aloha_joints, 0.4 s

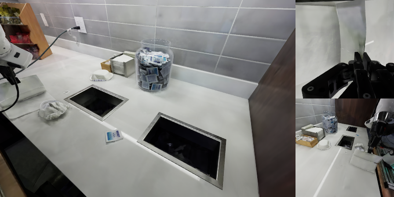R joints 20 -36 -9 -172 48 136 -23, 292 174 131, 1 62 -79, 3 79 62, 9. Camera 236 -565 400, 67 43 -61, 56 -83 3
[0.345, -0.625, -0.164, -2.998, 0.842, 2.374, -0.399, 0.10]

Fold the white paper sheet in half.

[0.231, -0.484, -0.324, -2.993, 0.837, 2.359, -0.685, 0.00]
